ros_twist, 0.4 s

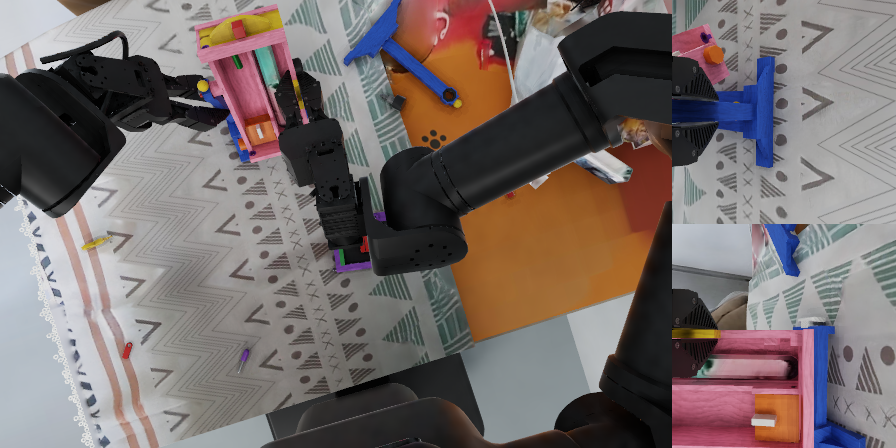R 483 -67 157, 83 -4 -56, 5 100 0, 7. L 499 61 113, -2 -50 -87, 100 -3 -1, 20. Camera 271 -55 808, -1 -1 -100, -31 -95 1

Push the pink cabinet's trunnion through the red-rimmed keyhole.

right_twist: {linear: {x: 0.005, y: 0.003, z: 0.001}, angular: {x: 0.01, y: -0.16, z: -0.01}}
right_gripper: {position: 0.000}
left_twist: {linear: {x: 0.003, y: 0.009, z: 0.000}, angular: {x: 0.01, y: 0.00, z: 0.02}}
left_gripper: {position: 0.000}
